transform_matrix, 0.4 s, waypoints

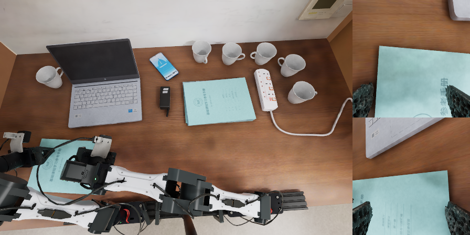R 227 339 51, 61 38 -70, -9 -84 -54, 83. L 248 564 26, 47 -29 -84, -10 -96 27, 84. Camera 66 25 789, 36 -2 -93, -6 -100 -1
right matrix: 0.789 -0.090 0.608 0.227 -0.388 -0.840 0.380 0.339 0.477 -0.536 -0.697 0.051; gripper: 0.083
left matrix: 0.878 -0.096 0.469 0.248 0.048 -0.957 -0.285 0.564 0.477 0.273 -0.836 0.026; gripper: 0.084

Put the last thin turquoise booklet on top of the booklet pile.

right matrix: 0.795 -0.092 0.600 0.224 -0.365 -0.862 0.352 0.331 0.485 -0.498 -0.718 0.034
left matrix: 0.877 -0.094 0.471 0.250 0.043 -0.961 -0.274 0.566 0.478 0.261 -0.839 0.025
